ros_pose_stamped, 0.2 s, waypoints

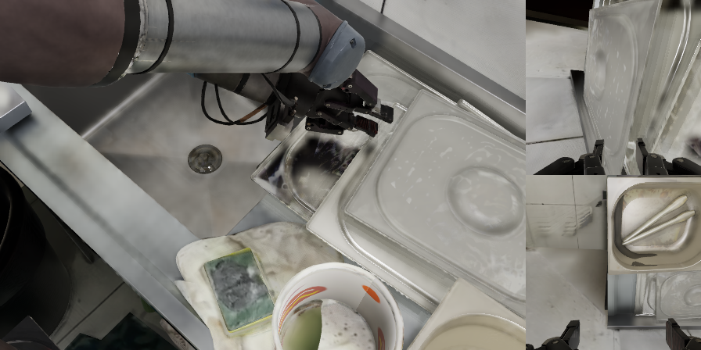R 370 -344 415, 46 0 -89, -1 100 0, 88. L 611 175 92, 50 -77 -40, -22 33 -92, 36. Camera 154 -5 758, 36 32 -88, 66 -75 0
right_pose: {position: {x: 0.3702, y: -0.3443, z: 0.4148}, orientation: {x: -0.004, y: 0.971, z: 0.001, w: 0.238}}
right_gripper: {position: 0.0876}
left_pose: {position: {x: 0.6111, y: 0.1746, z: 0.0916}, orientation: {x: -0.239, y: 0.802, z: -0.526, w: 0.155}}
left_gripper: {position: 0.0359}

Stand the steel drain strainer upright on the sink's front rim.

left_pose: {position: {x: 0.6038, y: 0.1854, z: 0.1016}, orientation: {x: -0.253, y: 0.790, z: -0.533, w: 0.168}}
left_gripper: {position: 0.0223}
